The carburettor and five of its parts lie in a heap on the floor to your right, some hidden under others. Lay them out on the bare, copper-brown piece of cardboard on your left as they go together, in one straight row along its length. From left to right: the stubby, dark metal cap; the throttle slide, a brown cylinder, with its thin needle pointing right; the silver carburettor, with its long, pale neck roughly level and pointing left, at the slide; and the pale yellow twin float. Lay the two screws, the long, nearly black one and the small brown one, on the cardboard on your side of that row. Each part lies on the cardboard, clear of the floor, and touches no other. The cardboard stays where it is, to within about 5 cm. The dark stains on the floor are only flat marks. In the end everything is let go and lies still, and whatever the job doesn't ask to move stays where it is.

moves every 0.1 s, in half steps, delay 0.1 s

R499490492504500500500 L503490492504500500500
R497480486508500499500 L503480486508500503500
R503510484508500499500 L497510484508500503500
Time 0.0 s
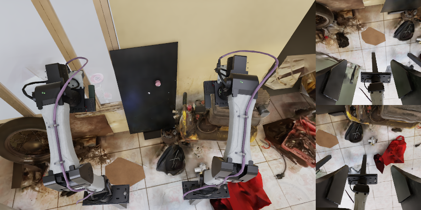C557 R557668356498588548600500505087 L420667352494586550600503507087

R510540483508500499500 L494538481506500503500
R515564485508500499500 L488560483506500503500
R520566500512498499500 L482560496510502503500
R521564512514498499500 L477558506514502503500
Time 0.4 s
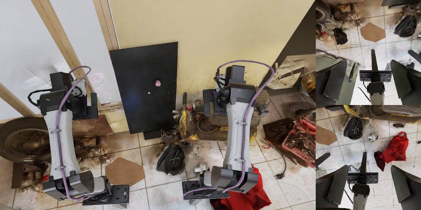C557 R559679351498590544600500504087 L419679347494589546600503508087

R519562516516496497500 L479558510516504503500
R518560518518496498500 L481556510516506503500
R521562516518496498500 L483556511516506503500
R523560516518496498500 L483556512516506503500
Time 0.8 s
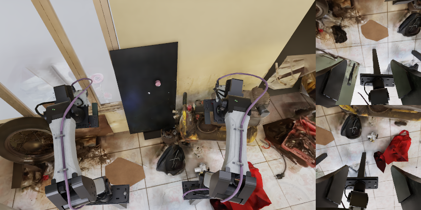C557 R561694350498590544600501503087 L416693345494589544600503509087

R516532520518496498500 L487528515516506503500
R514532519516494497500 L487528515516506503500
R516540520516494497500 L484534517516506503500
R519562510514496499500 L483558507512506501500
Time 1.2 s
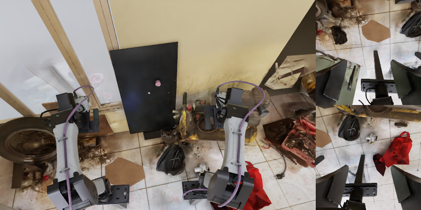C557 R564704350498589545600500504087 L414703345493589545600503508087

R515540511512496499500 L487536509512506501500
R514536517514496497500 L487532513514506501500
R516538522516496497500 L486534517516506503500
R519562512512496499500 L485556509512506501500
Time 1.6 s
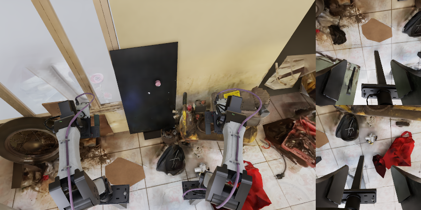C557 R565715349498589545600501504087 L413713344494589544600503508087

R517546512510496499500 L487540509510506501500
R519546516512496499500 L485538513512506501500
R518554518510496499500 L482544516512506501500
R519574510506496501500 L483566509506506501500
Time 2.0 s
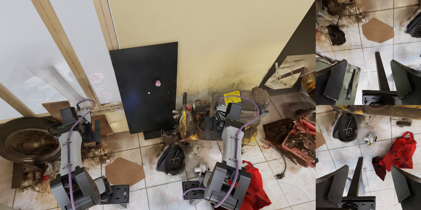C557 R568726347498589546600501503087 L411722342494589545600503508087

R515556511506496501500 L487552509506506501500
R517552516510496499500 L487552513506506501500
R520556518512496499500 L485554515508506501500
R521572512508496499500 L483570509506506499500
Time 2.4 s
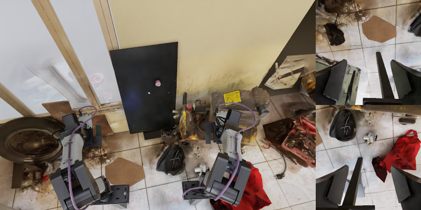C557 R570737346497590544600502503087 L409733341494590543600502508087

R517556512508496499500 L485554507506506499500
R519552516510494497500 L485554511508506501500
R522556520514496497500 L483556514510506501500
R525572514510496499500 L481574508506506499500
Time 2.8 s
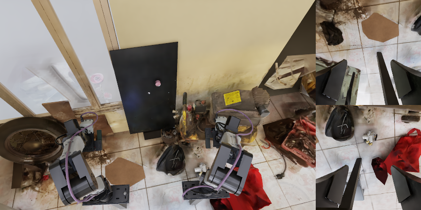C557 R572749344497590543600502503087 L408745339495591541600502508087

R523580510510496499500 L482580504506506499500
R527576516512494497500 L479576510508506501500
R528574521514494495500 L477572514512506503500
R530572523516496495500 L474572516512506503500
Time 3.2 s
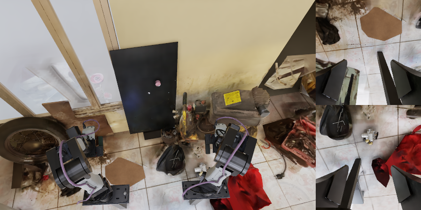C557 R573764341495592540600504503087 L406760336498593537600499508087

R530572521516496495500 L474574516512506503500
R530572519516496495500 L474574516512506503500
R524544522517494493500 L480546518514506505500
R520546520517494493500 L478546518514506505500
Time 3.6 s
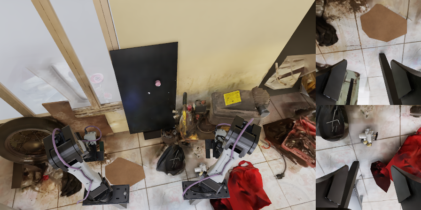C557 R576776340495591540600505502087 L404771334498593536600499508087

R518552518514494495500 L478552518512506503500
R518574506510496497500 L477574508508506501500
R516580499510496497500 L483550511508506501500
R521576510514496495500 L480518526514506505500
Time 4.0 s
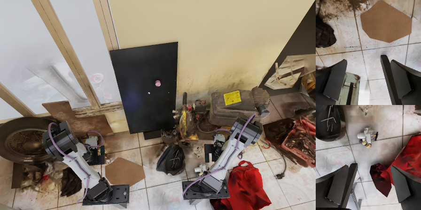C557 R575789336493592539600506503087 L404784331499594534600498508087

R527574516517496493500 L476492538518506506500
R523572516517496491500 L483492533514506503500
R517572508517496493500 L490494523510504501500
R510574501515496493500 L492494519508504501500
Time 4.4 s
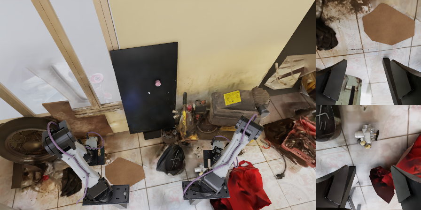C557 R576803333494591541600505503087 L402783334497592538600501506087

R507574495514496495500 L495496514506504499500
R501572490512496495500 L497498508
R499564490512496495500 L498498504
R500544496511494495500
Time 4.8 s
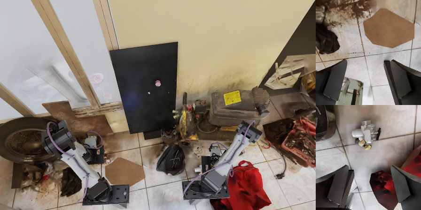C557 R574816328495591542600505502087 L401783336498591541600500505087

R500536500512494495500 L504502498
R500530502510496497500 L502502496
R496532496508496499500 L502502496
R493528493506496501500 L502502496
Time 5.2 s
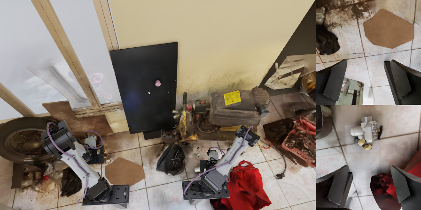C557 R573821326496590543600503503087 L401783336498591542600500505087

R494524495508496499500 L502502496
R494520497508498501500 L502502496
R494518497506498501500 L502502496
R496516502506498501500 L502502496
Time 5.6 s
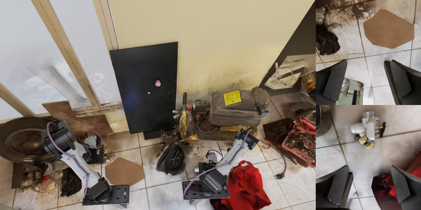C557 R572825323496590544600503503087 L401783336498591542600500505087

R496518502506496501500 L502502496
R494518497506496501500 L502502496
R494514499 L502502496
R496508502 L502502496
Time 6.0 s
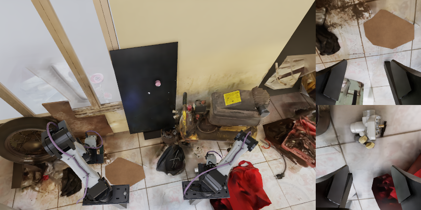C557 R572827322497590544600502504087 L401783336498591542600500505087

R499504506 L502500496
R499504508 L502502496
R499504506
R497504506
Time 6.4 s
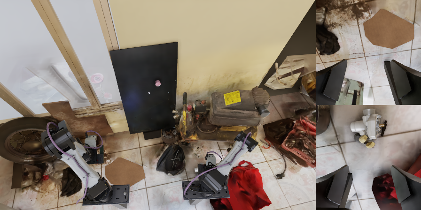C557 R572827323497589545600502504087 L401783336498591542600500505087

R498504504
R496502502
hold
hold
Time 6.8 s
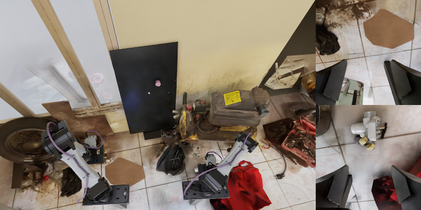C557 R572827323496588546600502505087 L401783336498591542600500505087

hold
hold
R496516498497514506500
R494532495497524512500
R490542495496536518495
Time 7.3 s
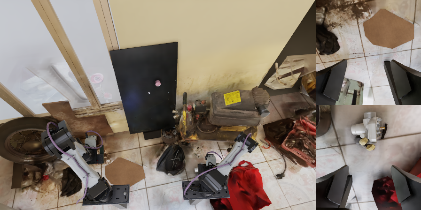C557 R572829324496588547600503503087 L401783336498591542600500505087

R487544491494542522495
R487528489494532520500
R485528487494532520500
R485526487494530520500
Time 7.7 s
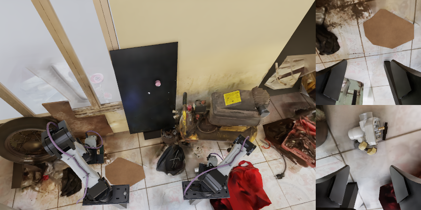C557 R572834325498587549599509488083 L401783336498591542600500505087

R481530486494530522500
R479520486494522518500
R481516486494520518495
R479516488494520518495
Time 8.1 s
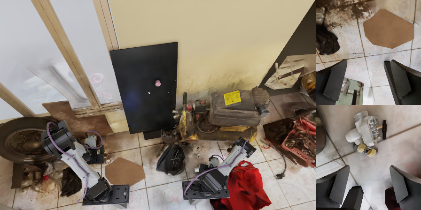C557 R572838324499587549597514478081 L401783336498591542600500505087

R481520488494520518500
R481520488494522518500
R479520486496522518500
R481514486495516516500
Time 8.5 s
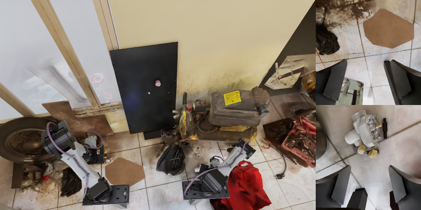C557 R572841324499587550594518470078 L401783336498591541600500505087

R483508488495512514500
R485504491495508510500
R487502493495506510500
R487502491495506510500
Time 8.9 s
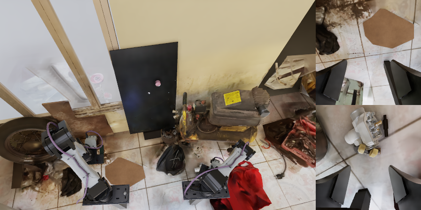C557 R571841324499587549593519468078 L401783336498591541600500505087

R487502491495504508500
R491502493495504508500
R494502495
R496500498
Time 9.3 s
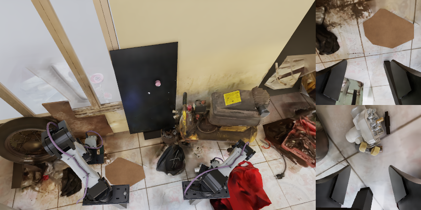C557 R569842323497588548591522465078 L401783336498591541600500505087

hold
R504498504
R506498505
R506498505
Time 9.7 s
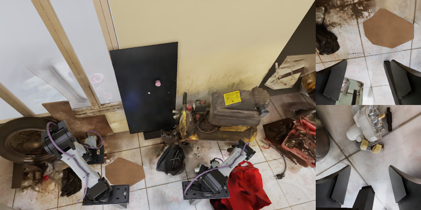C557 R569842322496588547591523465078 L401783336498591541600500505087

R506498505
R506498505
R506498505
R506498505
R505504509
R505508512
R507512517
R503514514500498498500
R497516510
R493518505
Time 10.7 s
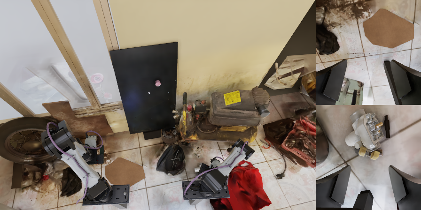C557 R571843326497587549591522466078 L401783336498591541600500505087

R490514497
R487512489
R486510483494502501500
R486510483494502501500
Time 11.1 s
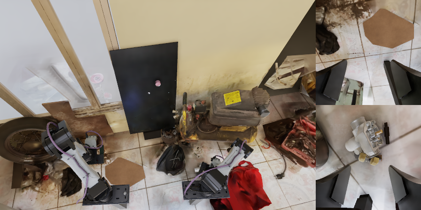C557 R572844328498586550591522466078 L401783336498591541600500505087

R486510483494500501500
R486510483494500501500
R488508483
R489506485
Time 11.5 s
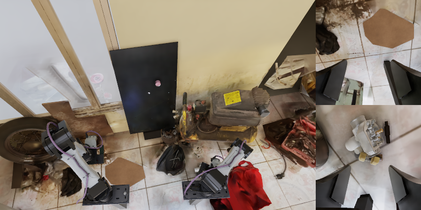C557 R571845327497587549591522466078 L401783336498591541600500505087

R495504491
hold
hold
hold
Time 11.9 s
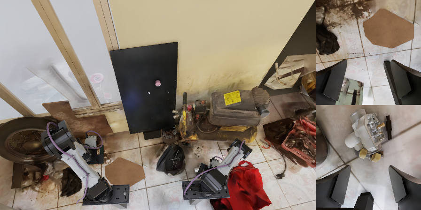C557 R570845326497588548591522465078 L401783336498591541600500505087

hold
R498510504
R493520505
R493518505
R493516505
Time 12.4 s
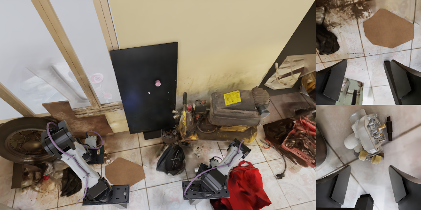C557 R569848326497588548592522466078 L401783336498591541600500505087

R499514508
R503516510
R501512506
R499510506
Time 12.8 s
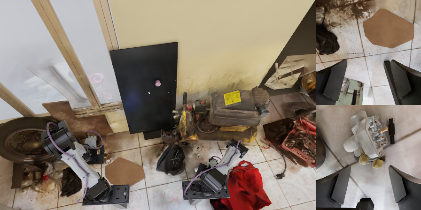C557 R569850328497587548591522466078 L401783336498591541600500505087

R501510506
R503512510
R501508506
R498504502
